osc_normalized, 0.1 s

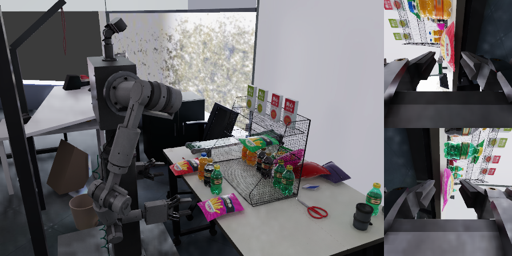R 209 -255 31, 100 -1 -6, 6 4 100, 48. L 202 144 32, 99 1 -11, -11 0 -99, 49. Camera -236 -1394 862, 35 87 -34, 93 -38 0

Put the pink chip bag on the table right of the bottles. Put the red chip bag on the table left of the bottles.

done
